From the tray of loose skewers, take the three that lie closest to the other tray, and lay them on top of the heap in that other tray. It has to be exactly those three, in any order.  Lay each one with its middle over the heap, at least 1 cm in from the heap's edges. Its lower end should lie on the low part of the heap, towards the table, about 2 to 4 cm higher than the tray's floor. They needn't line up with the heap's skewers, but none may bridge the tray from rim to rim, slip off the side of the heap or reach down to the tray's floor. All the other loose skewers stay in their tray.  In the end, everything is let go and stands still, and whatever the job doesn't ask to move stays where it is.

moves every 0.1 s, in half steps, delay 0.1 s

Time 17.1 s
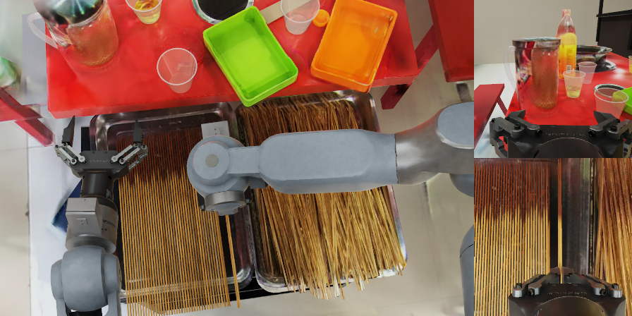C574 R495803315500600502599499514005e583708314 L444767351499528596600501501103e457759189

R518420486506498503496
R513454495
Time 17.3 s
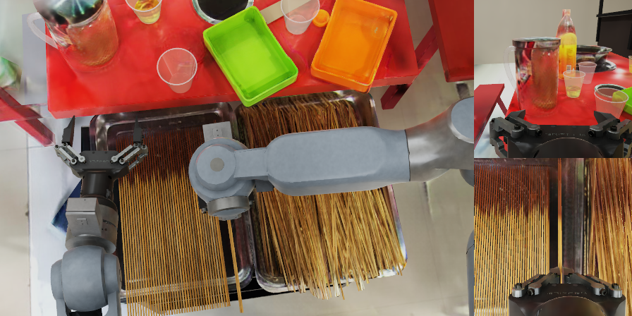C574 R497795313500600504599499514005e585705315 L444767351499528596600501501103e457759189

R498484496
hold
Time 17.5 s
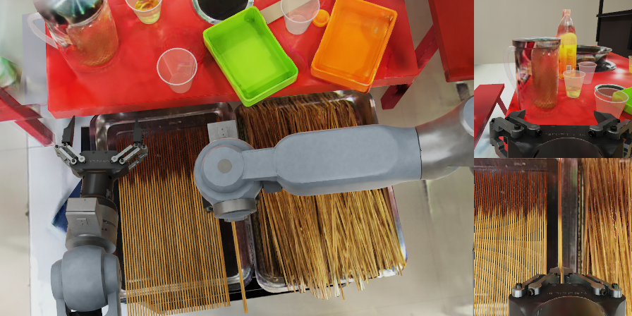C574 R497793313499600504599500514005e587704315 L444767351499528596600501501103e457759189

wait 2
R530498504
R557496509
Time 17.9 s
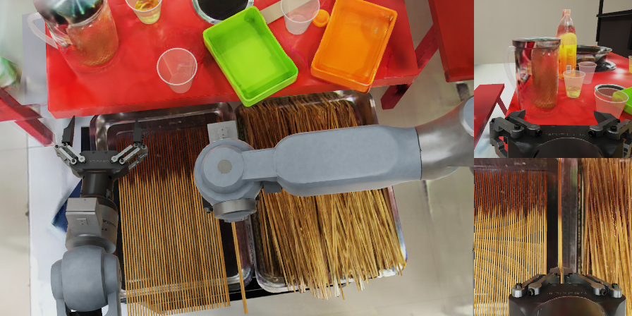C574 R499793313499600504599500514005e590703315 L444767351499528596600501501103e457759189

R553498510
R550502506
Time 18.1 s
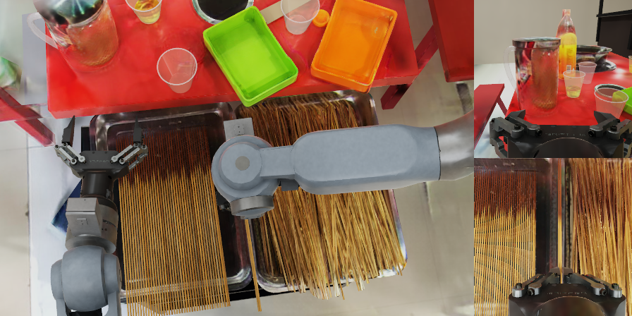C574 R506793314499600504599500514005e595702314 L444767351499528596600501501103e457759189

R562504507500496500496e558470491
R551504508e545468493
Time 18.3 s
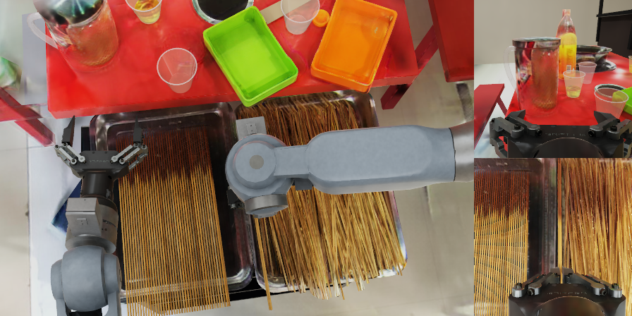C574 R512793315499600504599500515005e600700313 L444767351499528596600501501103e457759189

R549506508
R560514507
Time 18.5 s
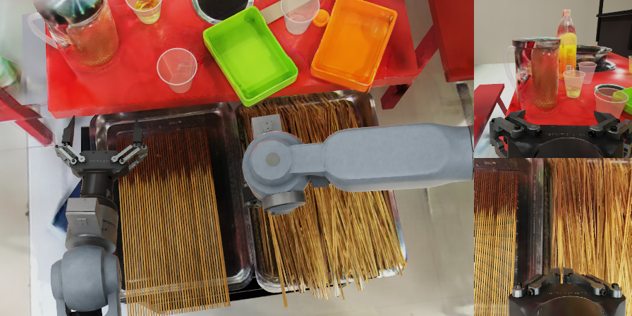C574 R516793316499600505599500516005e605697312 L444767351499528596600501501103e457759189

R556514507
R550516502
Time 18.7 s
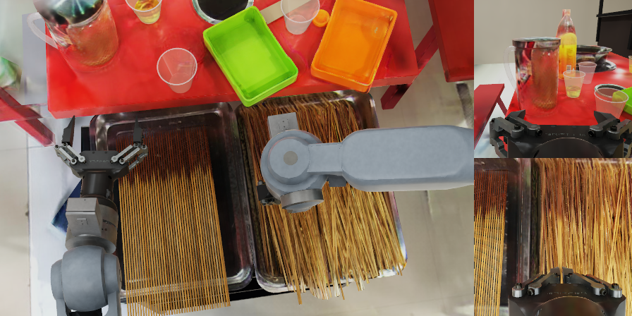C574 R522795317499600505599500515005e610696310 L444767351499528596600501501103e457759189

R550520504498496500496
R552522504
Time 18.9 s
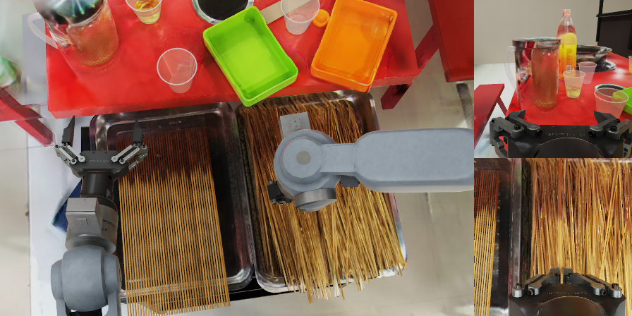C574 R527797318499600504599500517005e614696307 L444767351499528596600501501103e457759189

R530514502
R518518498
